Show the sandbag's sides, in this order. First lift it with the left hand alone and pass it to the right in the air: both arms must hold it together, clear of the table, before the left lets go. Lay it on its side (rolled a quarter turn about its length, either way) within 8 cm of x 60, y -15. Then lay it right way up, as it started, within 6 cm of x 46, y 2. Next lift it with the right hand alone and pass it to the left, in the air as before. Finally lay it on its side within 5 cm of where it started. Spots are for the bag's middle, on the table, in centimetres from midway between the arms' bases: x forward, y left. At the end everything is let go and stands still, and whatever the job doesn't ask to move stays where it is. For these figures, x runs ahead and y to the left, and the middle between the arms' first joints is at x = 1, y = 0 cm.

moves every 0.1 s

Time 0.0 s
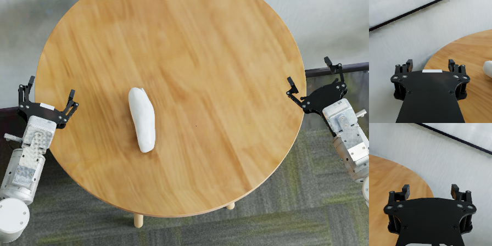C570 R562725365463510592414533462070e613697230 L440726356514517598409465520069e417695214

L508504492496496497500
L517509484491491494500
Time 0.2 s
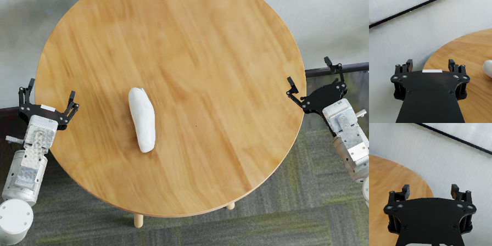C570 R562725365463510592414533462070e613697230 L441728354510521597407468516069e418696213

L526511478489490493500
L526509477489489492500
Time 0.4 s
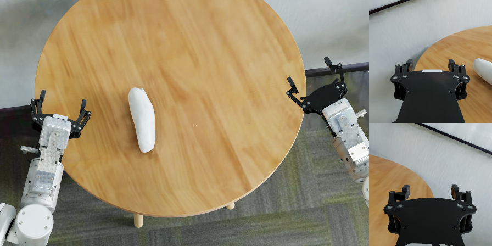C570 R562725365463510592414533462070e613697230 L446730350503528596404474511069e421698210

L525509478489489492500
L526510478489489492500
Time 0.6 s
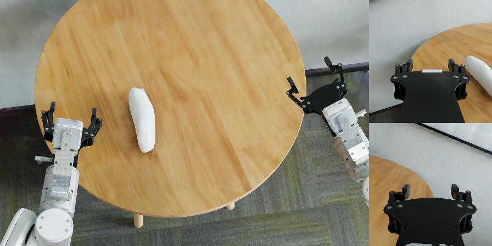C570 R562725365463510592414533462070e613697230 L451732346497536593402480505069e426701208

L526511479489489492500
L527511479489489492500
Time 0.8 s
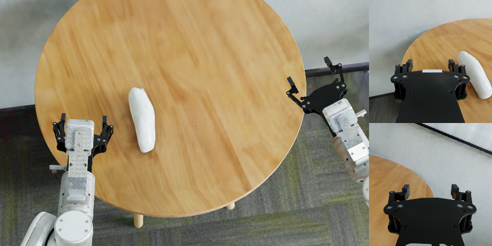C570 R562725365463510592414533462070e613697230 L456735342491544590401485498069e432704207

L527512481489489492500
L526512484490490492500
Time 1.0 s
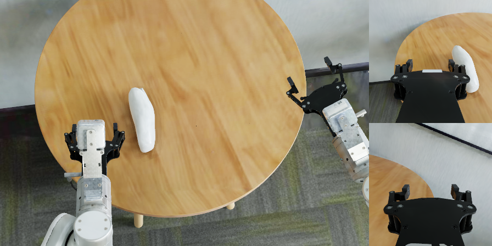C570 R562725365463510592414533462070e613697230 L461737338487551585401490491069e439706207

L517508490494494495500
L514508494495495496500
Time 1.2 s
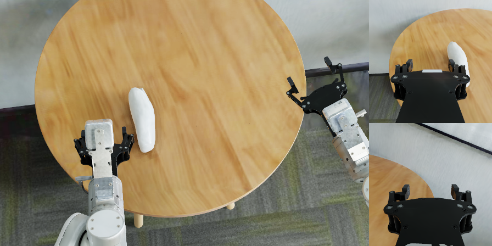C570 R562725365463510592414533462070e613697230 L464739337485554583401493487069e444707207

L513510495494494496500
L514509496494494496500
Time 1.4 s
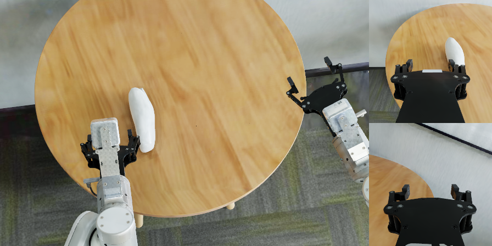C570 R562725365463510592414533462070e613697230 L467741336483558580402495483069e449708208

L510507497496495497500
L506505498498498498500
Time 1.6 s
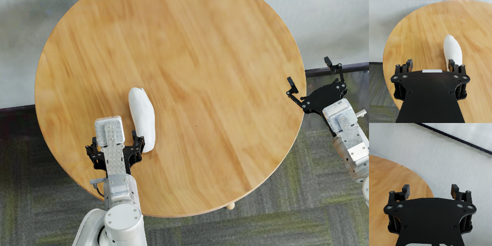C570 R562725365463510592414533462070e613697230 L469742335482560578402497480069e452708208

L504505500498498499500e501500506
L504505501497497499500e501500509
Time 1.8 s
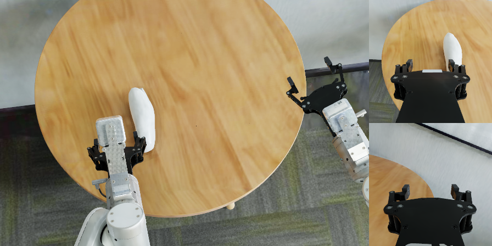C570 R562725365463510592414533462070e613697230 L469743335481562576402498478069e452708209

L506504503497498498500
L507505502497498498500
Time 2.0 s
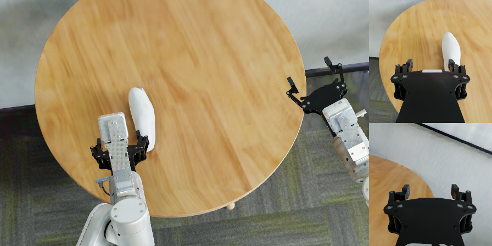C570 R562725365463510592414533462070e613697230 L471744336481563575403498477069e453708211

L505506502497497498500
L504504501
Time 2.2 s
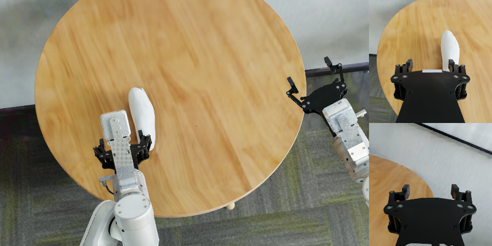C570 R562725365463510592414533462070e613697230 L472745336481565574403499475069e455708212

L501502501e495499505
Le493499504
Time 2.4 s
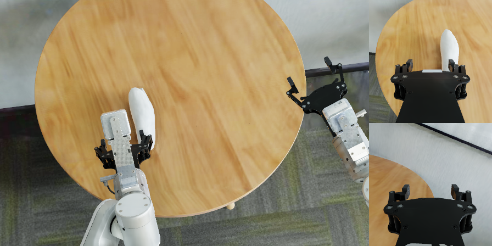C570 R562725365463510592414533462070e613697230 L472745336481566573403500475069e454708213

hold
hold
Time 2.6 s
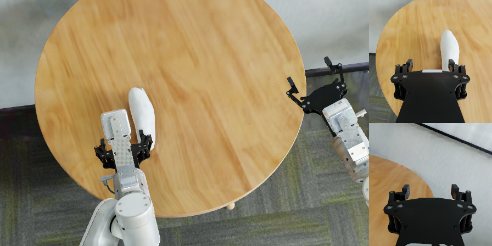C570 R562725365463510592414533462070e613697230 L472745336481565573403500475069e454708213

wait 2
L512502503
L524504506
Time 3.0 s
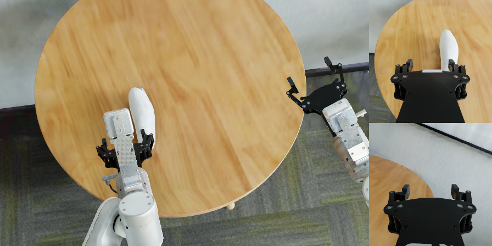C570 R562725365463510592414533462070e613697230 L474746337480565573403499475069e455708215

L529510508
L522515509e504497517
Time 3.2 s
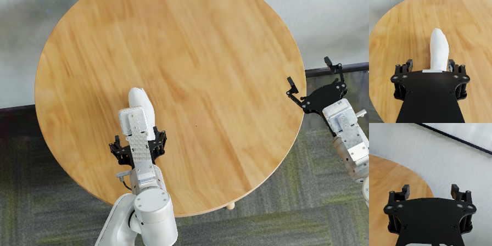C570 R562725365463510592414533462070e613697230 L480748339481565573403500475069e458708217

L515515507e497497517
L507512508
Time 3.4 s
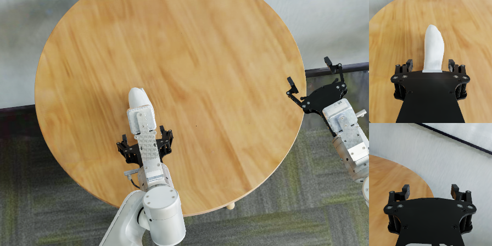C570 R562725365463510592414533462070e613697230 L482751341481565573403500475069e457707220

L503511508
L501509507
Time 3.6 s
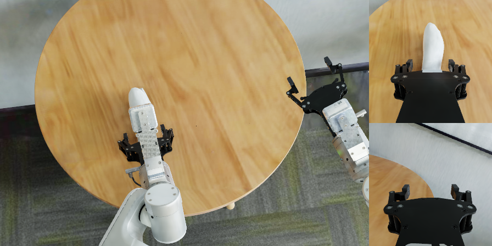C570 R562725365463510592414533462070e613697230 L482753342481565573403500475069e457707222

L502507506e494497511
L502504505e492497511
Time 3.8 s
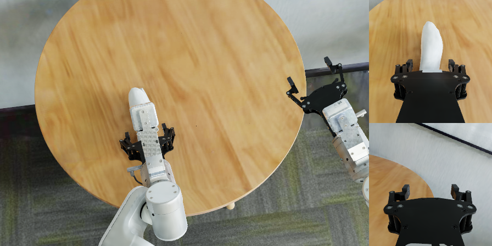C570 R562725365463510592414533462070e613697230 L482754343481566573403500475069e456707224

L499504505500500501483
L499504505500500500483
